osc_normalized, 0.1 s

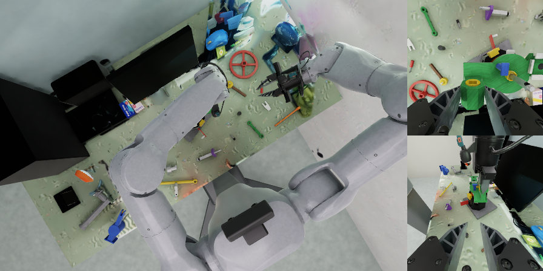R 315 -271 248, 17 80 -57, 98 -21 0, 21. L 389 -100 191, 1 -1 -100, 13 99 -1, 34. Camera 247 5 1154, 4 -2 -100, -50 -87 0

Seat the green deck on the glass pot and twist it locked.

[0.000, 0.000, 0.000, 0.000, 0.000, 0.000, 0.50, 0.001, -0.002, -0.019, 0.000, 0.000, 0.000, 1.00]
